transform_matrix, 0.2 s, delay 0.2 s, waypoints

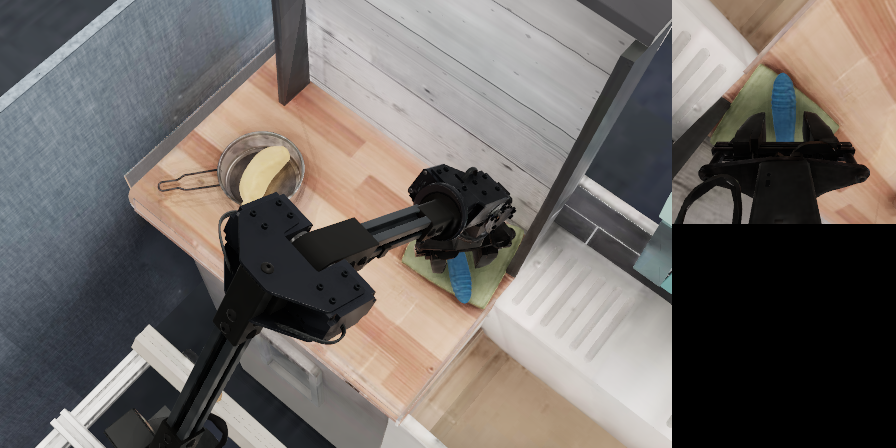R 366 -27 25, 0 1 -100, -78 62 1, 34. Camera 35 -170 885, 28 28 -92, 70 -71 0
matrix: -0.622 -0.783 -0.002 0.366 -0.783 0.622 0.009 -0.027 -0.005 0.007 -1.000 0.025; gripper: 0.034

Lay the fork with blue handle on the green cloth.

matrix: -0.623 -0.782 0.000 0.366 -0.782 0.623 0.007 -0.028 -0.005 0.005 -1.000 0.034; gripper: 0.035
